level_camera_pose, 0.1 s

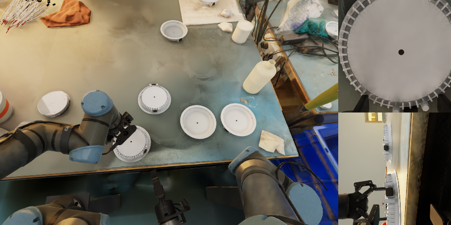R -30 724 50, -34 11 93, 3 99 -10, 68. L -182 705 217, 0 100 1, -65 1 -76, 87. Camera 731, 4 91 42, 100 -5 0
R493681262466511593503599490068 L454676304500600501435501424087

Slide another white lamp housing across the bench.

R493681262466510594503599490068 L455676303500600501435500424087
